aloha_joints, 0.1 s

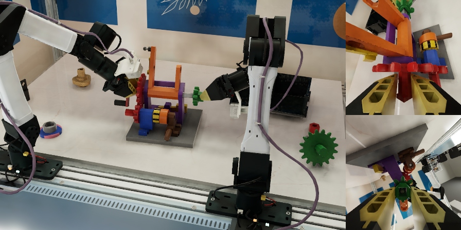R joints 5 121 88 -78 -61 93, 318 -121 119, -27 85 -45, -91 -8 40, 27. L joints -24 83 47 -14 28 61, 300 86 121, 34 -65 -68, -92 -7 -39, 22. Camera -816 -344 756, 82 23 -52, 27 -96 0
[-0.422, 1.447, 0.825, -0.243, 0.482, 1.067, 0.24, 0.095, 2.108, 1.533, -1.355, -1.067, 1.625, 0.29]

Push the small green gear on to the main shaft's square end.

[-0.422, 1.447, 0.825, -0.243, 0.482, 1.067, 0.00, 0.100, 2.107, 1.531, -1.348, -1.083, 1.632, 0.00]
